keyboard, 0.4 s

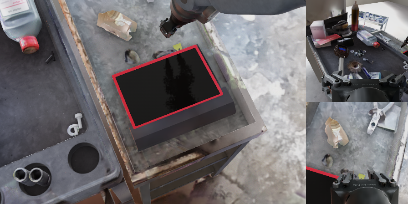R 48 975 524, -13 97 21, 77 -3 64, 36. L -462 691 130, 19 59 78, 98 -5 -20, 102. Camera 865, 0 95 32, 100 0 0

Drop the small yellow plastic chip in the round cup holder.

R> d6 f8 s5 k1 e4 x1
